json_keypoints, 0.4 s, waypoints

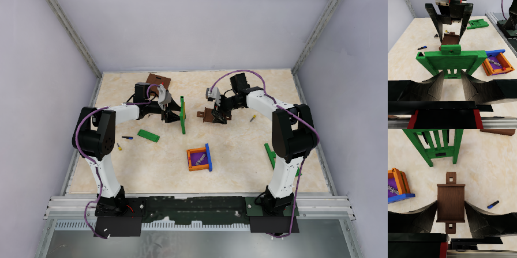R 400 -93 83, 14 75 -65, 99 -15 4, 72. L 390 60 107, 0 -98 -17, -100 0 -1, 44. Camera -108 -19 862, 48 3 -88, 0 -100 -3
{"right": {"points": [382.6, -183.0, 161.1, 354.3, -86.2, 81.5, 444.9, -100.4, 85.0]}, "left": {"points": [389.8, 178.0, 127.6, 358.4, 59.7, 106.5, 422.1, 59.9, 106.8]}}

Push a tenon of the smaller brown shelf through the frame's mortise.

{"right": {"points": [383.8, -151.7, 151.6, 346.0, -58.4, 74.9, 426.1, -61.2, 74.0]}, "left": {"points": [389.8, 178.0, 127.4, 364.5, 59.8, 106.2, 416.0, 59.9, 106.7]}}
